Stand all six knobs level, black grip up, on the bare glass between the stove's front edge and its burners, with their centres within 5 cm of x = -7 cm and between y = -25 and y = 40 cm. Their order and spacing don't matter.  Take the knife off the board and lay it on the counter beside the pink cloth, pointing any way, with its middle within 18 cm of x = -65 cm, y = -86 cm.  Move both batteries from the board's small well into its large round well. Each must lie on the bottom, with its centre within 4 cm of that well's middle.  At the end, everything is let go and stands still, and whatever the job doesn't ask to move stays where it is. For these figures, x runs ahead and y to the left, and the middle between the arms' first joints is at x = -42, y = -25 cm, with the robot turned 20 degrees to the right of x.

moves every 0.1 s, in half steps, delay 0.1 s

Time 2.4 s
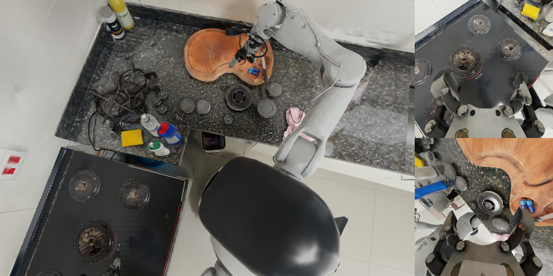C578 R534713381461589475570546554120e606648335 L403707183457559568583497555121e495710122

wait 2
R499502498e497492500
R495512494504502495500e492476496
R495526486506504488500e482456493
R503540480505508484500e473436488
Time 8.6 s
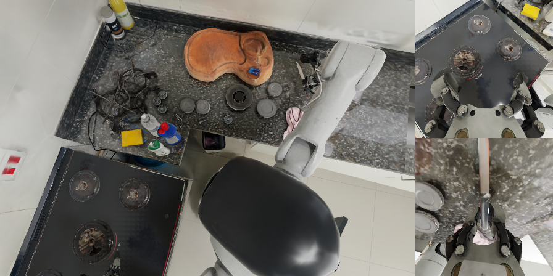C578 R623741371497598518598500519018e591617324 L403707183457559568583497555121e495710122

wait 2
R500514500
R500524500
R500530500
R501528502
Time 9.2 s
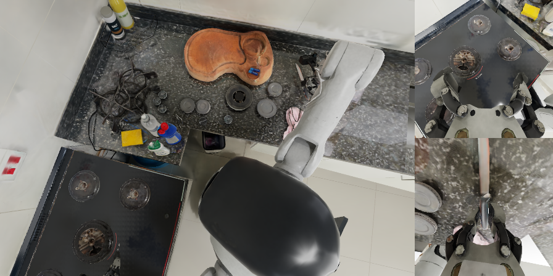C578 R623744370497598518598500519018e592619325 L403707183457559568583497555121e495710122

R498530501
R500528503
R498516501
hold
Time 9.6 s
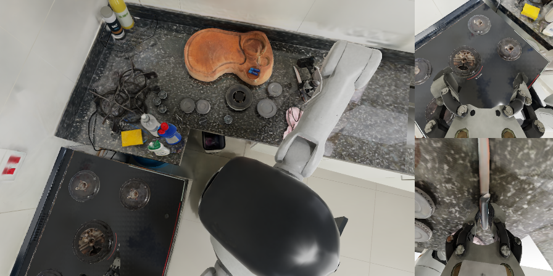C578 R623750370497598517598500519018e593622327 L403707183457559568583497555121e495710122

R500498503500500500518
R500498503500500500518
R500498503500500500515
hold
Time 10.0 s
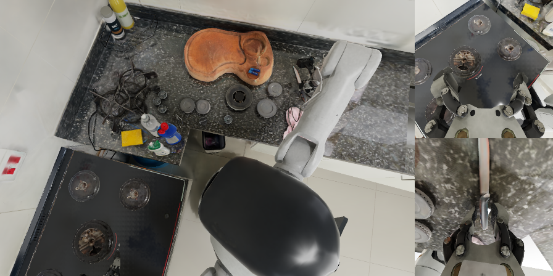C578 R623750370497598517598500519034e593622327 L403707183457559568583497555121e495710122

hold
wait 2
R501488502500500500507
R501476502500500500507
R503470500500500500505
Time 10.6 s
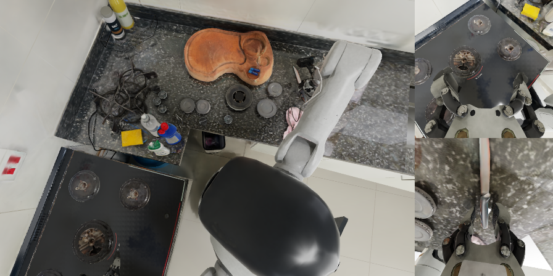C578 R623748370497598517598500519040e593621327 L403707183457559568583497555121e495710122

R500472497
R500482497
R500482497500500500508
R499476496500500500508
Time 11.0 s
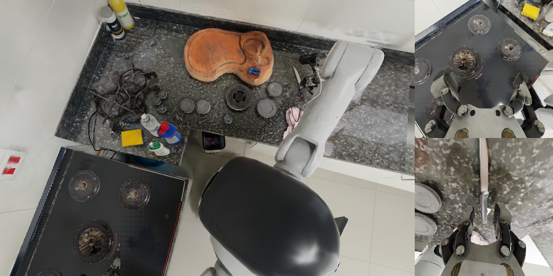C578 R623743371497598517598500519044e591618325 L403707183457559568583497555121e495710122

R500470497500500500505
R500472497
R500482497
R500494497
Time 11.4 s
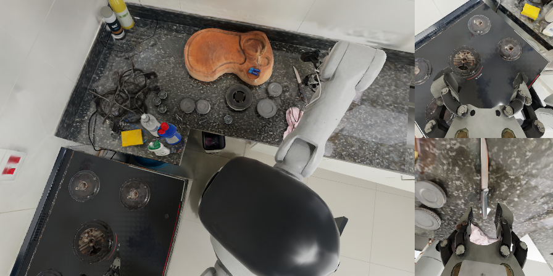C578 R623738371497598517598500520050e590616323 L403707183457559568583497555121e495710122

hold
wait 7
R490498507500496500500e496500501
R465492524499484498500e485498504
R432482549498466497500e468498507
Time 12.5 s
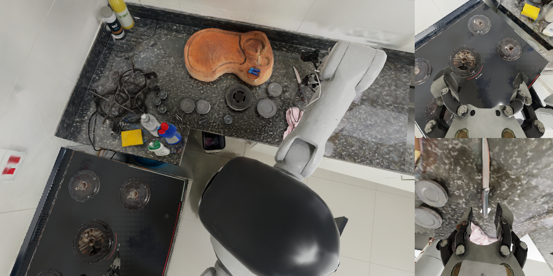C578 R621737371496599516598500522050e588615322 L403707183457559568583497555121e495710122

R399474566498450497500e454500509
R374474569495438494500e444502512
R355478564494432492500e437506512
R342482553494430492500e434510512
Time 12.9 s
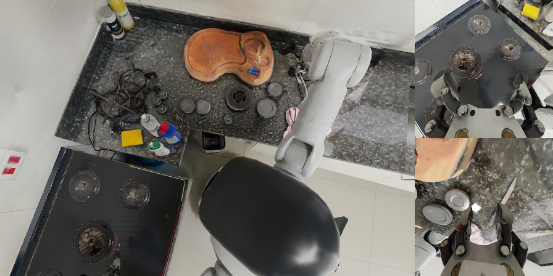C578 R599733382494599510583499556050e580615324 L403707183457559568583497555121e495710122

R345488536493432490500e436512511
R355494524492438489500e440514510
R372498513493448490500e446516508
R399502506495460494500e458512504
